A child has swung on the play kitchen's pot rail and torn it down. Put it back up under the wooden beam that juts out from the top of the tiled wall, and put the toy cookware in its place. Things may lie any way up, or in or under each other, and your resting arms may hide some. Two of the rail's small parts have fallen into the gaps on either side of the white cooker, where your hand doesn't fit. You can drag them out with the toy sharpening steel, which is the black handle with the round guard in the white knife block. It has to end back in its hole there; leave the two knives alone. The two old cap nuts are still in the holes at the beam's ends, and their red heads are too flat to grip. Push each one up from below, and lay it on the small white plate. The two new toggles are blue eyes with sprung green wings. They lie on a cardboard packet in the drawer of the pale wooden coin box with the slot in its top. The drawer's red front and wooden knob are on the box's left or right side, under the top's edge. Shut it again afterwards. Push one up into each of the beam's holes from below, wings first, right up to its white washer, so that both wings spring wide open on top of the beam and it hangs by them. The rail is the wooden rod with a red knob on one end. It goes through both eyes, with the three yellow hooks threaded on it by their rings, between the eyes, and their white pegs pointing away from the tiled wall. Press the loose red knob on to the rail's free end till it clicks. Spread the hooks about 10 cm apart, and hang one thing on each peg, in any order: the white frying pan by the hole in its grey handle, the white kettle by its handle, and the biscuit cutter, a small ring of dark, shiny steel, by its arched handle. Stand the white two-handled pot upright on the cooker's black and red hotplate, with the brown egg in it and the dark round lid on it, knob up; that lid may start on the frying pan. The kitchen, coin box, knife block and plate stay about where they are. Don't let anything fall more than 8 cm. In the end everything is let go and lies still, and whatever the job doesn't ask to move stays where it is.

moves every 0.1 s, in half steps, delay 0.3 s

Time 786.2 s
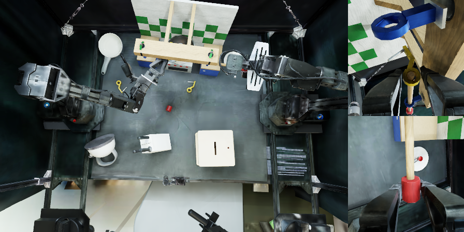C580 R560692329481591537512465593024 L492685341554474580498404470023

L504496493
L504496493
L505496496
L505496496
L504496493
L503496495
L503498495
L503496495
L503498495
L527498492
L551498487
L566498484
L569500485501502498490
L569500485
L568500487498502499490
L566498488
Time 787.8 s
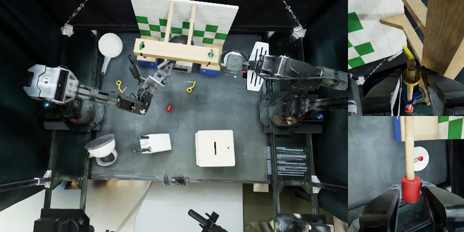C580 R560692329481591537512465593024 L500685339554474580498405470023

L566498488
L559494489
L550496488499502497490
L529494493
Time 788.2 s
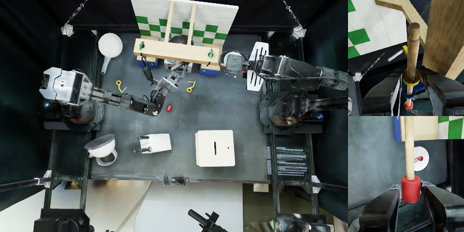C580 R560692329481591537512465593024 L512685337555474579497405470023

L514494496
L504496497500500500520
L499498502502500501520
L499498502500500500515
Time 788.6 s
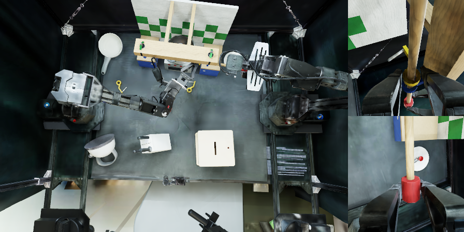C580 R560692329481591537512465593024 L520686336555474579497404471023

L497496501
L498494499
hold
L499496502
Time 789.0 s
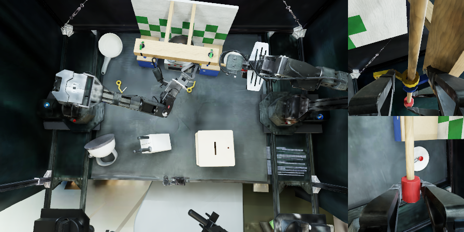C580 R560692329481591537512465593024 L520686336555474579497404471041

L498498504
hold
L498496499
L498496499
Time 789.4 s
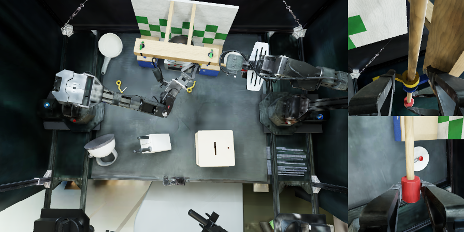C580 R560692329481591537512465593024 L520686336555474579497404471041

L497496501
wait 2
L498498504
hold
L497494501
hold
L497496501
L476502473
R500496500 L455510444
L451530432507504515500
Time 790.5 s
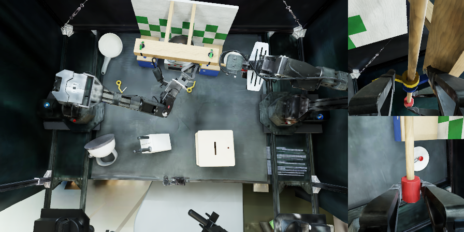C580 R560692329481591537512465593024 L520686336555474579497404471041

L452544437513508530500
L465560472517508544500
L477564496521508550500
R498496499501500498490 L488578505520510554500
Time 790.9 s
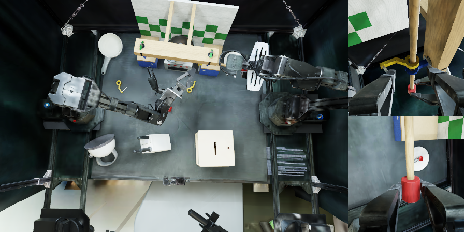C580 R560692329481591537512465593024 L515691327558475577503405468041

R498496499500500496490 L493584505522510555500
R498494499499498493490 L492584507522510555500
R500492500499500493490 L492586507522512555500
R498492499499500493490 L490586506522514555500
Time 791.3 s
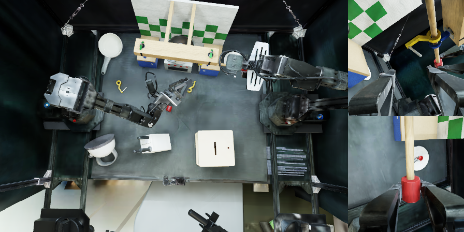C580 R560692329482591537512465593024 L512704324569486571529416455041

R498490499499500493490 L488588509520514554500
R499492497 L486590508520514554500
R501496498 L486590508522514555500
L486590508521516553500
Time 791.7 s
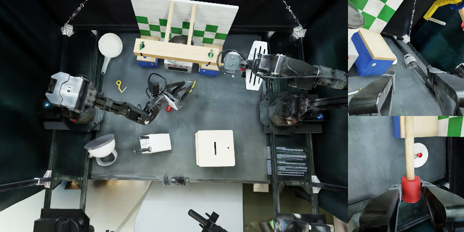C580 R560690329487592536510465593023 L512719323578503562551440439041

R501498498 L485590507521516553500
L481588510520516552500
L479586509520518552500
L484574509515514543500
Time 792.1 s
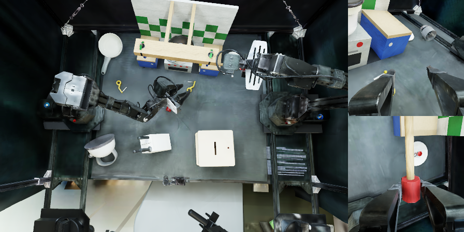C580 R560690329488592536510465593023 L511732323581518556559464427041

L488560509511512534500
L491544509509510525500
L492532510507506520500
L495520509503502511500
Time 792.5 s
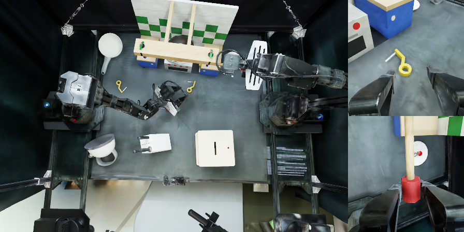C580 R560690329488592536509465593023 L509746323579535550556491418041

L496508507
L500500509
L499498511
L497500510
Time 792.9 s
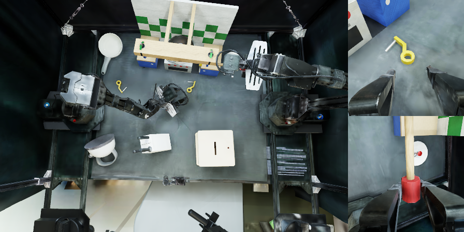C580 R560690329488592536509465593023 L508752322578542547552501414041

L499498511
L499498511
L499498511
L499498511
L497498510
L499498511
L497498510
L499498511
L519502524497494496500
L539508537497492496500
L542512544497492496500
L540516540497494496500
L528516531
L522516523
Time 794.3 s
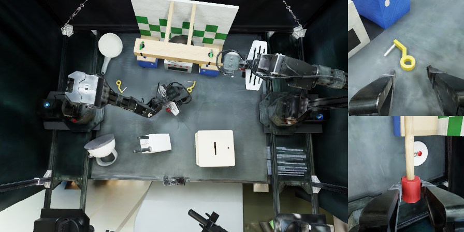C580 R560690329488592536509465593023 L512753325577542548553500415041

L512508516
L506500510
L500500504498496499460
L497502501498498499460
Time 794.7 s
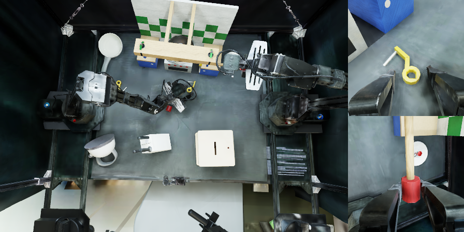C580 R560690329488592536509465593023 L517756329577541548553500415041

L498500504498498499473
L497500501498498499478
L497500501498498499478
L496500503498498499478
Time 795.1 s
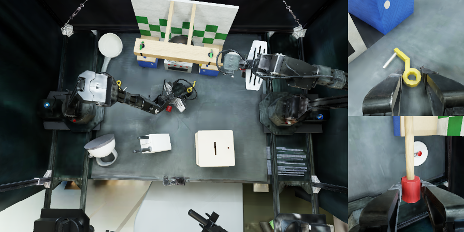C580 R560690329488592536509465593023 L518756329577541549553500415023

hold
L496460500
L493420501497498496490
L480392503490490476490
L466386509483480461490
L454398509479476450490
L450408509479476447490
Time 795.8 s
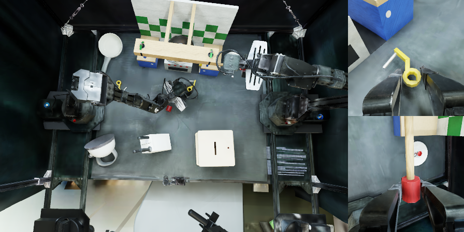C580 R560690329488592536509465593023 L518750329577541549554499416023

L449414511478480445490
L449416511478482445490
L447418514478484445490
L447420514478486445490
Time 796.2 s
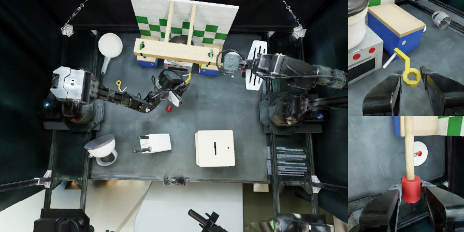C580 R560690329488592536509465593023 L511733331579525556561472426023

L442420523481486444490
L439424528481484444490
L438424530481484444490
L435426531481484444490
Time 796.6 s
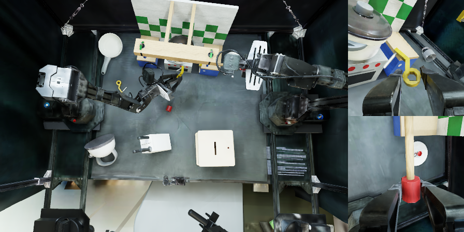C580 R560690329488592536509465593023 L503719334578506562553441439023

L436426526481486444490
L436426522481486444490
L438430518481488447490
L440432518483488447490
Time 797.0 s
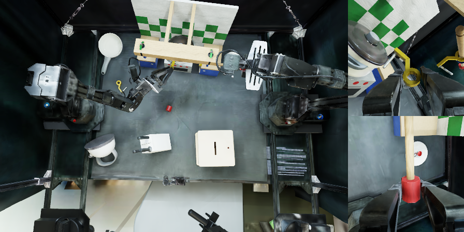C580 R560690329488592536509465593023 L494706339571488569532419452023

L462440511486492454490
L480446507490494460490
L509470500494498478490
L532488495496500491490
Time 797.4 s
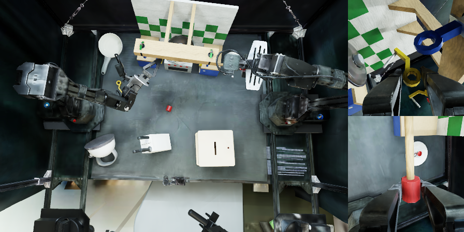C580 R560690329488592536509465593023 L484693343559474576506407463023

L525498496
L510500499498500499490
hold
hold
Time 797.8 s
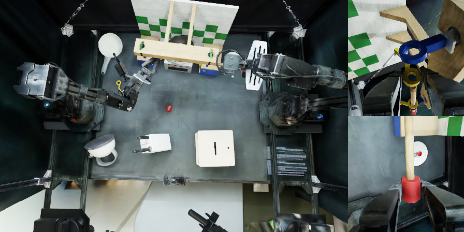C580 R560690329488592536509465593023 L485688343554469578495406467023

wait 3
L506504494501506494490
L507510492500514487490
L511506492499514486490
L511502497499510490490
L504502502500504496490
